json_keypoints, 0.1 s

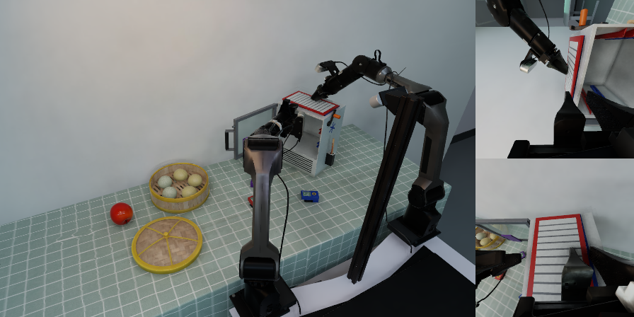R 499 -236 286, 63 30 -72, 32 -94 -11, 31. L 449 -101 276, 46 -89 2, 1 -2 -100, 35. Camera -441 580 841, 73 -37 -58, -45 -89 0
{"right": {"points": [422.8, -272.1, 372.0, 490.5, -212.4, 289.0, 506.7, -260.2, 283.3]}, "left": {"points": [393.3, 5.7, 273.8, 449.1, -101.2, 249.0, 448.3, -100.3, 303.8]}}

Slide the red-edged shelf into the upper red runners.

{"right": {"points": [420.5, -272.3, 368.0, 489.6, -213.1, 285.5, 505.6, -261.9, 280.1]}, "left": {"points": [400.9, -11.7, 272.6, 457.1, -117.9, 246.4, 457.0, -117.6, 300.2]}}
